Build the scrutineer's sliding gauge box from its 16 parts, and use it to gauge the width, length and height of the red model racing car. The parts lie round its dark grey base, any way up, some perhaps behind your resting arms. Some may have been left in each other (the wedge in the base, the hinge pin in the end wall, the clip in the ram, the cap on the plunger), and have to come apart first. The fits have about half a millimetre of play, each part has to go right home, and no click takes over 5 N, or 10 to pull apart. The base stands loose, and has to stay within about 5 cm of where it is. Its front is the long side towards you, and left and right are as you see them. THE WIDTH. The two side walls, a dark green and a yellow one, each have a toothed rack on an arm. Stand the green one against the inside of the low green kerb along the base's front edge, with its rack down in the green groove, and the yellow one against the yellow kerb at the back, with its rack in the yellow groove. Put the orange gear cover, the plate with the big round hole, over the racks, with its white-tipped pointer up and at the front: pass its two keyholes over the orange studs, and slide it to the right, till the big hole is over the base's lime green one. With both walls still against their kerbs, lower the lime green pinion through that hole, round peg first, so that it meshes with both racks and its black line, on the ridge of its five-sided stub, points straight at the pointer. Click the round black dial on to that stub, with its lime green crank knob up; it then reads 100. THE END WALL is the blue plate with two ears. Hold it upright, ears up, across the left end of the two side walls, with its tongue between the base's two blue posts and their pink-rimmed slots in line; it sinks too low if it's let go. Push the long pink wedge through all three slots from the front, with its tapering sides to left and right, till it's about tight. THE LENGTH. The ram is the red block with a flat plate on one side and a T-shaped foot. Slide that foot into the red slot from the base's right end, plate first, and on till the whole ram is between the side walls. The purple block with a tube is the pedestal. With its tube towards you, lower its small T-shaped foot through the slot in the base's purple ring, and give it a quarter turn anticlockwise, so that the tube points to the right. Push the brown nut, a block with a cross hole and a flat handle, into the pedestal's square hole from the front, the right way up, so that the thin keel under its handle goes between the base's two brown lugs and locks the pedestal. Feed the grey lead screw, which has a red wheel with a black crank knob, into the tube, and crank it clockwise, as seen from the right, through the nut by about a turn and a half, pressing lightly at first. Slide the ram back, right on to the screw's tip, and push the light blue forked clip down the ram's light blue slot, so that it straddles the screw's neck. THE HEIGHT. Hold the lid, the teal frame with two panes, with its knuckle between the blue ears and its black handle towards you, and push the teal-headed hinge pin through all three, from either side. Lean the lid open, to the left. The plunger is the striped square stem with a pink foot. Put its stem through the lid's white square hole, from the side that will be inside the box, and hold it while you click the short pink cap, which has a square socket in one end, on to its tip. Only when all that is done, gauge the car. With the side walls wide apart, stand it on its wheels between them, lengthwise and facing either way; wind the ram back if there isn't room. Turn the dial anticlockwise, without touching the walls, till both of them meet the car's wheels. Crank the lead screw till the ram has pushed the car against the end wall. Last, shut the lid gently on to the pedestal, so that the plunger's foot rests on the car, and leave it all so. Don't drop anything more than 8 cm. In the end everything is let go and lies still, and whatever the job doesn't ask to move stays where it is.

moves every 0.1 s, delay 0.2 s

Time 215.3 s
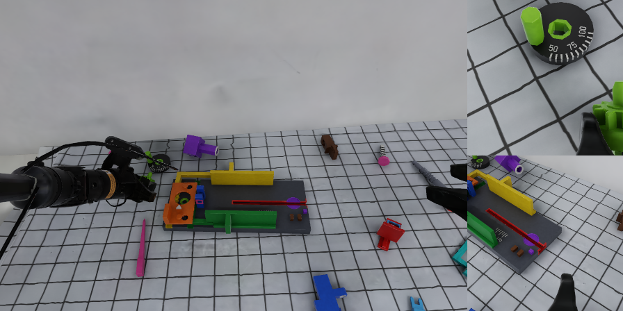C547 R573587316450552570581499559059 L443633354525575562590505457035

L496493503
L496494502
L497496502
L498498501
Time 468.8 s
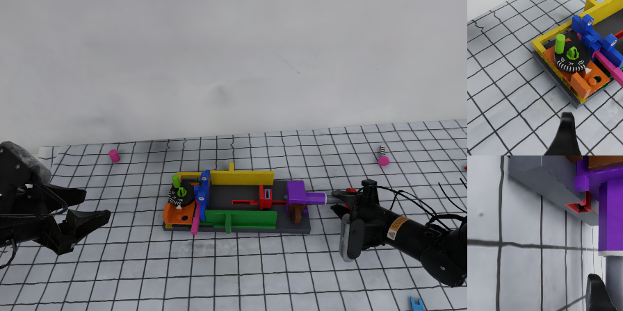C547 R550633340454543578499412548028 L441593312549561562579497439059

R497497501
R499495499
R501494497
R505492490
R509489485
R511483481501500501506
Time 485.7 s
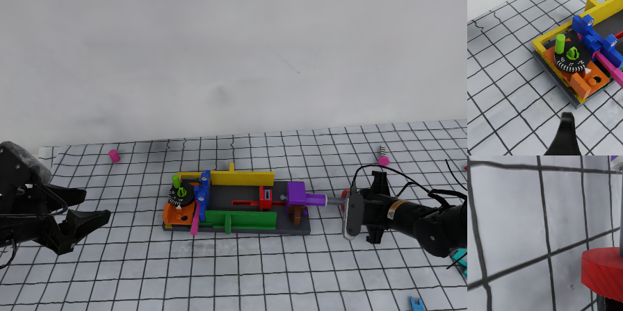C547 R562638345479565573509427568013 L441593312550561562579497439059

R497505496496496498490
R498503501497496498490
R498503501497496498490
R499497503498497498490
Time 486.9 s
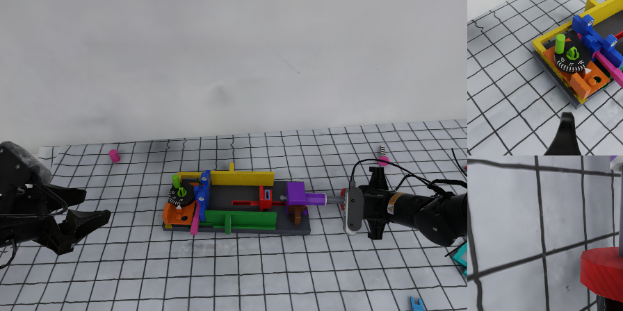C547 R561638346478569568505431572013 L441593312550561562579497439059

R502491504
R500492503
R497494503
R497496502
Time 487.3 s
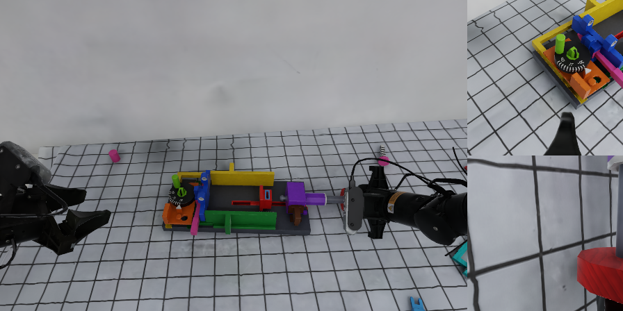C547 R561636346478569569504430571013 L441593312550561562579497439059

R497497501
R497497501
R497498501
R497498501
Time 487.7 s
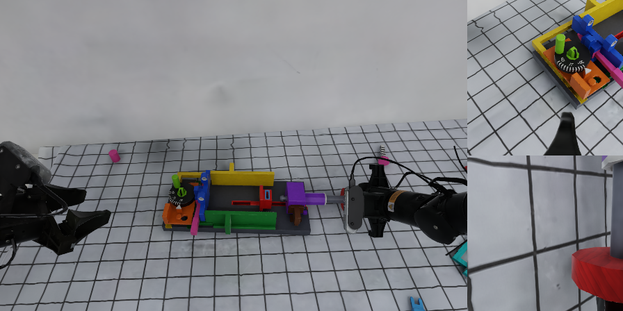C547 R561636346478569569504430571013 L441593312550561562579497439059

R497497501
R497498501
R497498501
R498498501
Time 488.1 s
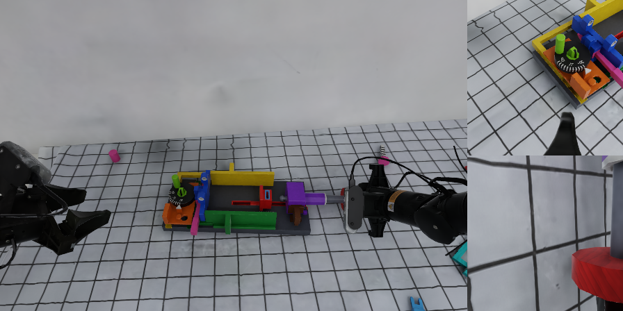C547 R561636346478569569504430571013 L441593312550561562579497439059

R498498501
R498499501
R498499501
R498498501
R498499501
R498499501
R498499501
R498499501
R500499501
R502499501
R504499501
R505499501
R505499501
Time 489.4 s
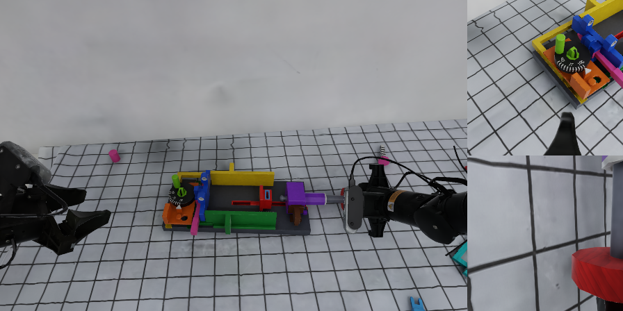C547 R561636346478569569504430571013 L441593312550561562579497439059

R505499501
R505499501
R504499501
R504501501
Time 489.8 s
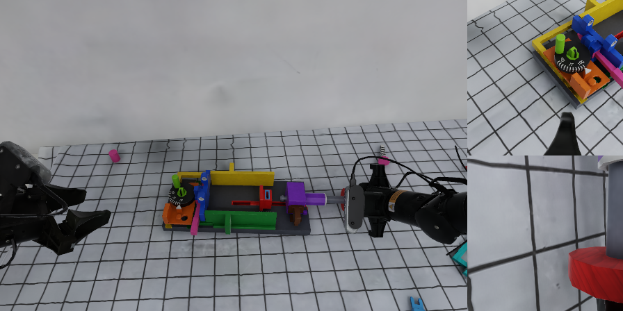C547 R561636346478569569505430571013 L441593312550561562579497439059

R503503501
R503507498
R502509497
R502510496
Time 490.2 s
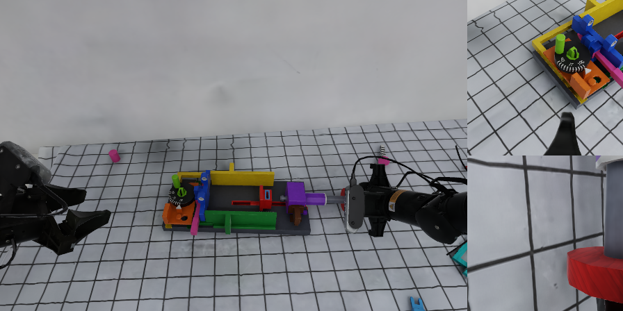C547 R561636347477568570504429570013 L441593312550561562579497439059

R501512493
R501513491
R500513490
R500513489497499498490
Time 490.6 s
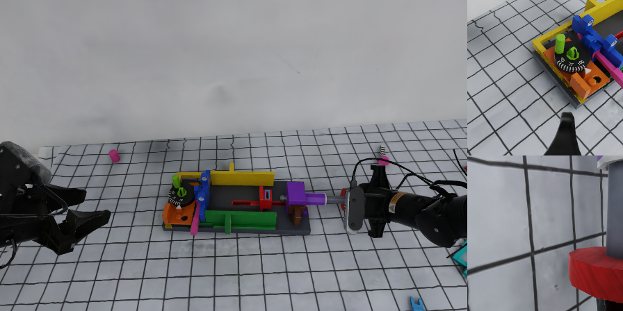C547 R561636346477566572506428569013 L441593312550561562579497439059

R500513488497499498490
R500513489497498498490
R500513489496498498490
R500513489496498498490
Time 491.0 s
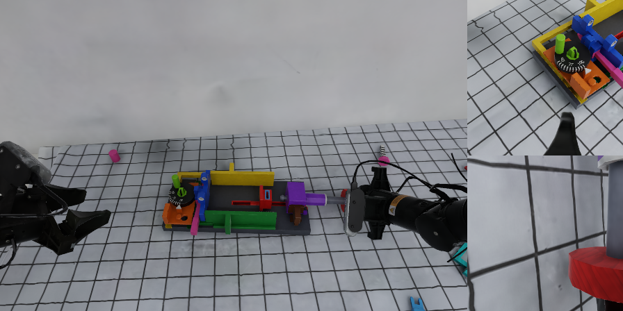C547 R562636346478565573507427568013 L441593312550561562579497439059

R500513489496498498490
R500513490496498498490
R500513490496498498490
R500512490496498498490
R500511490496498498490
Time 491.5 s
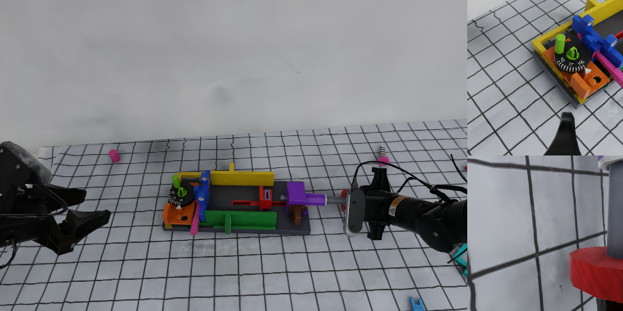C547 R562636346478565573507427568013 L441593312550561561579497439059

R500510491496498498490
R500510492496499498490
R500510492496499498490
R500510492496498497490
R500510492496498497490
R500510492496498498490
R500509492497499498490
R500508493497499498490
R500507494497498498490
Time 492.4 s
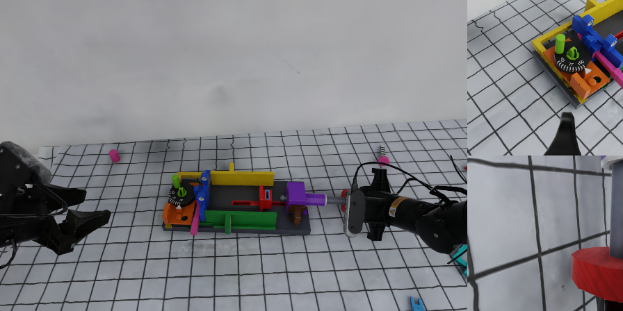C547 R561637346477565573507427568013 L441593312550561561579497439059

R500505495498498498490
R501503496
R502499501
R503496505
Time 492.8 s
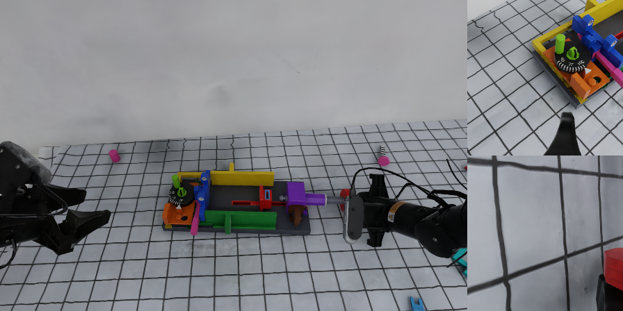C547 R561640342476568569505430571014 L441593312550561561579497439059

R503497505
R503497504
R503497504
R503497504
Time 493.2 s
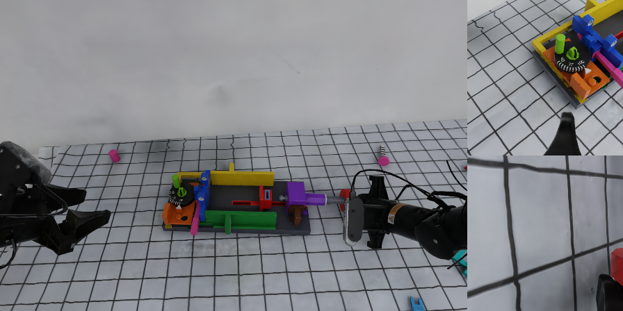C547 R561640343476568570505429571013 L441593312550561561579497439059

R503498503
R503498503
R502499502
R502499502
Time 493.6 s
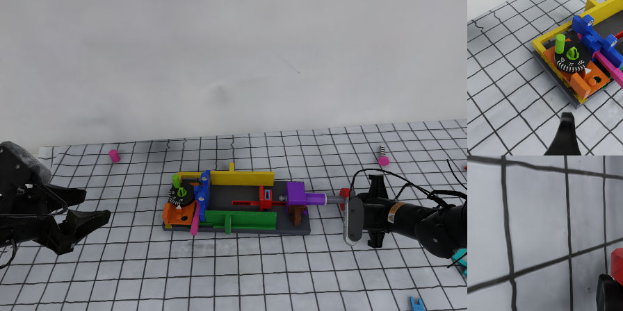C547 R561639343476568570503429570013 L441593312550561561579497439059

R502499500
R501500498
R500499493
R500498488
R499496484
R499492484
R498488488
R499486490
